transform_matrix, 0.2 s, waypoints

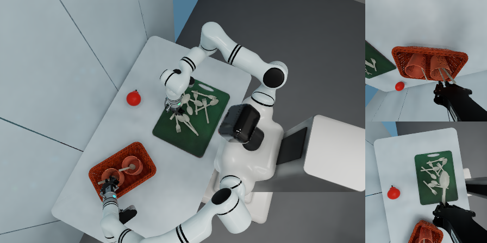R 308 -74 261, 1 0 -100, -98 20 -1, 9. L 479 326 167, 51 -38 -77, 50 86 -10, 17. Camera 138 242 1312, 11 -26 -96, -92 -39 0
right matrix: -0.198 -0.980 0.006 0.308 -0.980 0.198 -0.003 -0.074 0.002 -0.006 -1.000 0.261; gripper: 0.009
left matrix: -0.703 0.500 0.506 0.479 0.337 0.860 -0.382 0.326 -0.626 -0.098 -0.773 0.167; gripper: 0.017

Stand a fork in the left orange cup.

right matrix: -0.198 -0.980 0.005 0.308 -0.980 0.198 -0.004 -0.074 0.003 -0.006 -1.000 0.261; gripper: 0.000
left matrix: -0.703 0.499 0.506 0.476 0.336 0.861 -0.382 0.327 -0.626 -0.099 -0.773 0.172; gripper: 0.028
